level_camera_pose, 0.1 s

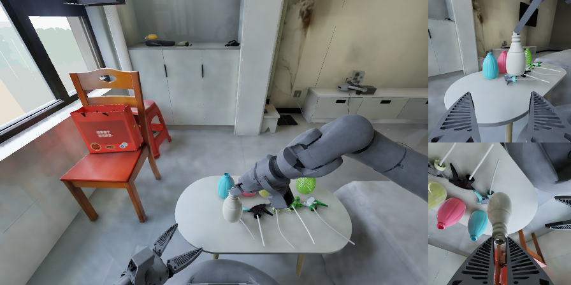R 71 501 404, -39 83 41, -73 0 -69, 24. L -100 644 302, 63 26 74, 76 0 -65, 119. Base. Camera 734, 0 59 81, 100 1 0
R518625351461583541427500431024 L475661326563526574576500435119 B500500500

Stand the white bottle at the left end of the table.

R504625348458582538433500425000
